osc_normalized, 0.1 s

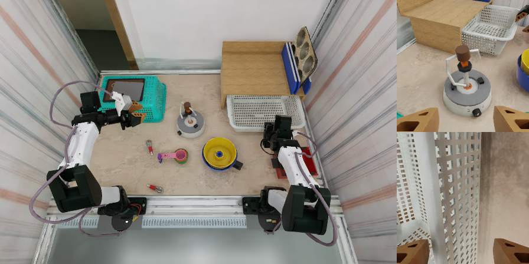R 305 -329 100, 66 -3 -75, -75 2 -66, 45. L 321 207 246, 41 -87 -29, -90 -43 1, 38. Camera -168 -28 960, 48 1 -88, 0 -100 -1

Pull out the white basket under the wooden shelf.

[-0.019, -0.003, 0.008, -0.004, -0.016, -0.004, 0.04, 0.000, 0.000, 0.000, 0.000, 0.000, 0.000, 0.17]
